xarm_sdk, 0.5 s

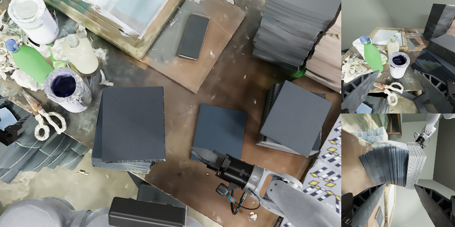R 218 -77 171, 32 94 -7, 2 7 100, 62. L 245 395 242, 74 -33 -59, -38 -92 3, 83. Camera 109 -26 1010, 24 4 -97, 16 -99 0
right.set_servo_cartesian([218.2, -77.0, 171.0, 94.2, 0.2, 161.1])
right.set_gripper_position(642)
left.set_servo_cartesian([245.2, 395.0, 241.8, 176.8, -53.6, -19.9])
left.set_gripper_position(849)

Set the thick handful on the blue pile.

right.set_servo_cartesian([209.0, -26.5, 213.1, 89.8, 0.3, 163.4])
right.set_gripper_position(767)
left.set_gripper_position(850)
